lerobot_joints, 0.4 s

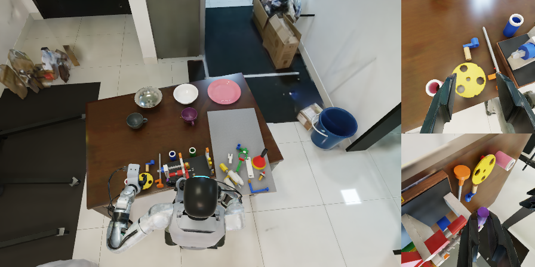R joints -40 -9 61 -16 -69 -13 64, 185 159 122, 26 73 -63, -21 68 70, 12. L joints 44 53 38 -37 -69 42 -3, 205 298 150, 78 -5 -62, -6 -100 1, 49. Camera -181 -16 1235, 51 3 -86, 7 -100 0
{"right_j1.pos": -39.8, "right_j2.pos": -8.7, "right_j3.pos": 60.7, "right_j4.pos": -15.9, "right_j5.pos": -69.4, "right_j6.pos": -13.1, "right_j7.pos": 64.4, "right_grip.pos": 15, "left_j1.pos": 44.1, "left_j2.pos": 53.2, "left_j3.pos": 38.4, "left_j4.pos": -37.2, "left_j5.pos": -69.4, "left_j6.pos": 41.8, "left_j7.pos": -2.9, "left_grip.pos": 61}

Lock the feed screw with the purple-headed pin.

{"right_j1.pos": -43.1, "right_j2.pos": -7.9, "right_j3.pos": 59.1, "right_j4.pos": -10.0, "right_j5.pos": -67.4, "right_j6.pos": -15.0, "right_j7.pos": 61.3, "right_grip.pos": 0, "left_j1.pos": 44.1, "left_j2.pos": 53.2, "left_j3.pos": 38.4, "left_j4.pos": -37.2, "left_j5.pos": -69.4, "left_j6.pos": 41.8, "left_j7.pos": -2.9, "left_grip.pos": 62}
